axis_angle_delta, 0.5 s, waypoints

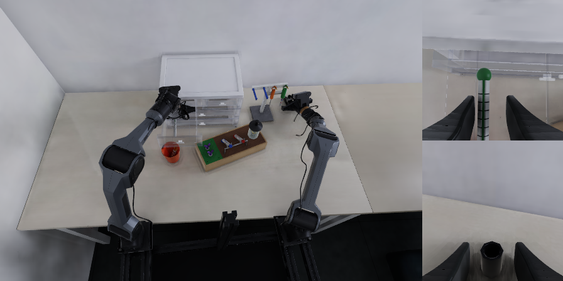R 640 -428 17, 91 26 -32, 27 -96 -1, 39. L 442 138 175, 43 0 -90, 3 -100 1, 28. Camera -159 30 990, 50 -3 -87, -5 -100 1

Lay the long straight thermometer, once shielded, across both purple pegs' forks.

right position: 0.1 -0.1 0.1; rotation: 0.58 -0.25 -0.78 0.2; gripper: 2.7
left position: -0.1 0.5 0.3; rotation: 0.71 -0.52 0.47 0.3; gripper: 1.5
